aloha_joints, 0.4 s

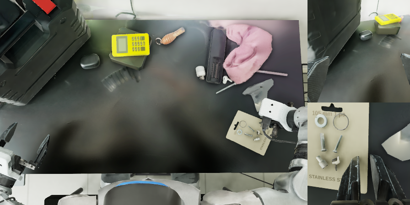R joints -18 -69 21 42 13 -14 81, 203 -335 13, 3 40 -92, 93 -35 -12, 12. L joints 18 20 75 -38 -20 47 -83, 161 290 153, 90 -35 -28, -35 -94 4, 82. Camera 148 -3 881, 12 -1 -99, 0 -100 1
[0.312, 0.357, 1.301, -0.661, -0.355, 0.818, -1.451, 1.00, -0.320, -1.199, 0.368, 0.725, 0.224, -0.241, 1.411, 0.14]

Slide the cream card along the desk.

[0.312, 0.357, 1.301, -0.661, -0.355, 0.818, -1.451, 1.00, -0.210, -1.245, 0.360, 0.620, 0.330, -0.197, 1.356, 0.14]
